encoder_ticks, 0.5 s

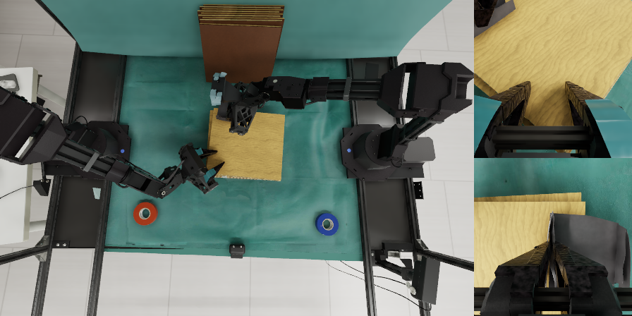R joints -15 17 9 14 38 -17, 93 28 97, -4 48 -88, 99 -9 -9, 3. L joints -27 10 42 -88 -51 45, -39 60 89, 49 -73 -48, -83 -56 0, 38. Camera -162 16 794, 17 -2 -98, 0 -100 2
1877,2243,2146,2212,2477,1852,3,1736,2162,2521,1049,1470,2558,38

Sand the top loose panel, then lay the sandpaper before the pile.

1886,2306,2054,2195,2510,1872,0,1728,2170,2523,1037,1472,2565,38
